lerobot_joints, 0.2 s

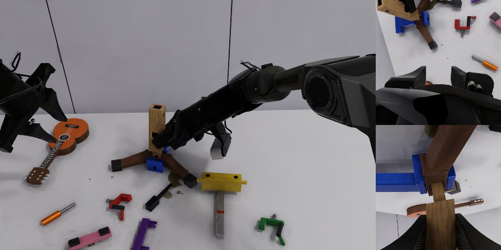R joints 19 131 -91 66 45 86, 450 2 78, 16 76 -63, -92 34 17, 26. L joints -5 98 -71 -29 50 -52, 385 191 174, 26 -40 -88, -84 35 -41, 37. Camera -181 -3 618, 78 -6 -62, -8 -100 0
{"right_j1.pos": 18.7, "right_j2.pos": 130.8, "right_j3.pos": -91.3, "right_j4.pos": 66.2, "right_j5.pos": 45.3, "right_j6.pos": 85.7, "right_grip.pos": 26, "left_j1.pos": -5.2, "left_j2.pos": 98.5, "left_j3.pos": -70.9, "left_j4.pos": -29.4, "left_j5.pos": 50.1, "left_j6.pos": -52.2, "left_grip.pos": 37}

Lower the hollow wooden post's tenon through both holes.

{"right_j1.pos": 18.7, "right_j2.pos": 131.3, "right_j3.pos": -90.5, "right_j4.pos": 67.4, "right_j5.pos": 44.5, "right_j6.pos": 84.3, "right_grip.pos": 0, "left_j1.pos": -5.2, "left_j2.pos": 98.5, "left_j3.pos": -70.9, "left_j4.pos": -29.4, "left_j5.pos": 50.1, "left_j6.pos": -52.2, "left_grip.pos": 38}
